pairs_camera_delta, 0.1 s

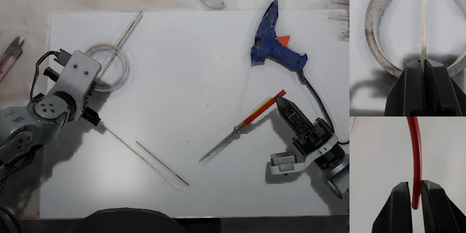R 177 -27 742, -64 -77 7, -18 6 -98, 6. L -153 -63 818, 28 -42 86, 84 54 -1, 2. Camera 846, 7 -13 -99

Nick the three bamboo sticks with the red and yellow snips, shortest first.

R: position x=+0 y=+0 z=+0 rotation rx=+0.0 ry=-0.1 rz=+0.0 grip=-6 | L: position x=+15 y=+10 z=-30 rotation rx=+0.9 ry=+4.6 rz=+7.8 grip=-2
